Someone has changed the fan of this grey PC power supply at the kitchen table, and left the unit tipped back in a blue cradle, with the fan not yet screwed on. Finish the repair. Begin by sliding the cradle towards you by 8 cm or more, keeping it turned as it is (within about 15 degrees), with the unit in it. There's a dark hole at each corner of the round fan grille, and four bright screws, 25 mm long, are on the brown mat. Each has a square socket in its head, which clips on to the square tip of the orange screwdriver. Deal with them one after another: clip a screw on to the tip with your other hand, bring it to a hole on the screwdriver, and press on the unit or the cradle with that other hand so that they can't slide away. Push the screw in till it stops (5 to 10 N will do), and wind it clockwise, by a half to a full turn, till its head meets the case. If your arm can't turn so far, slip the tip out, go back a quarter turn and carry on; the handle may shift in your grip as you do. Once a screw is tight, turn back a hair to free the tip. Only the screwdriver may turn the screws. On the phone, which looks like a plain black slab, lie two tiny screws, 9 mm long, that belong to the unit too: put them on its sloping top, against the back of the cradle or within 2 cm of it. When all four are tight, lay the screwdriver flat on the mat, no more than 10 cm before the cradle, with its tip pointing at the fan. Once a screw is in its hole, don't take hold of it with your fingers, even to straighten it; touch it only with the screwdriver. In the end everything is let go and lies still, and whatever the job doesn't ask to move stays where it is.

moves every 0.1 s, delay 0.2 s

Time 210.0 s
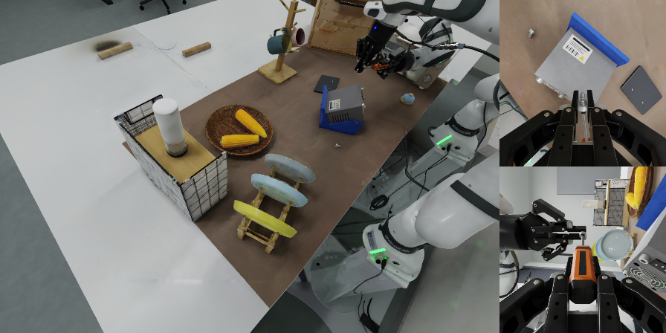C556 R645627460413489452490599495025e768551435 L618626446492600496460501592013e646554331

L503502506
L503502506
L502502506
L502501506
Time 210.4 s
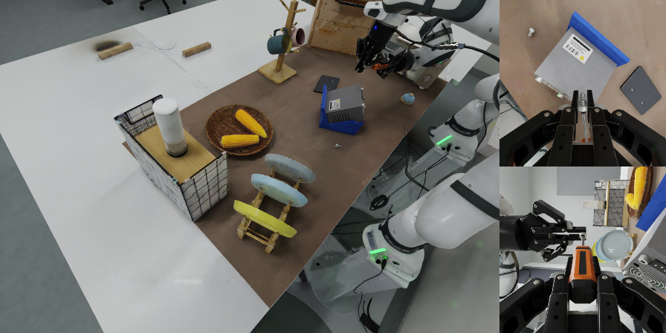C556 R645627460413489453490599495025e768551435 L619626447492600496459500591013e646554331

R498499499 L502501505
R498498498 L502500504
R498498497 L501500503
R498498497 L501500503
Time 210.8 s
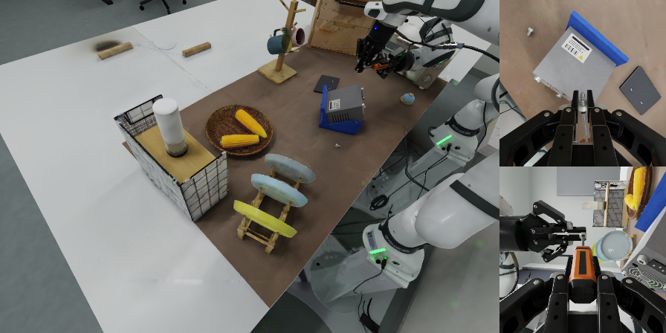C556 R645627461412489453491599495025e768551435 L619626447492600496459500591013e646554331

R498498497 L501500502
R498498496 L501499502
R498498496 L501499502
R498498496 L501499501
R498498496
R498498496
R498499496 L502500501
R499499496 L502500501
R499499496 L502500500
R499499496 L502500500500500499523
R499499496 L502500500500500499523
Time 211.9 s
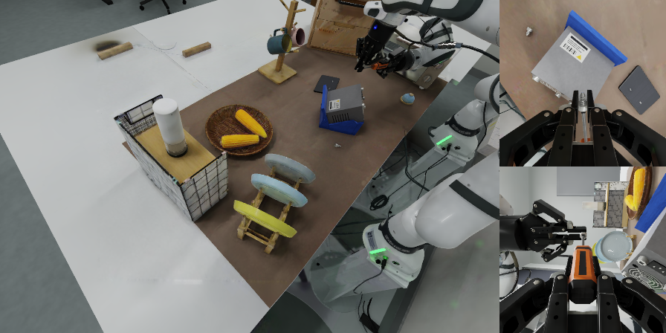C556 R645627461412489453490599495025e768551435 L619626448492600496459500591013e646554332

R499499496 L502500500500500499523
L499500499500500500512
R503504505 L493498496
R504505507 L491497496
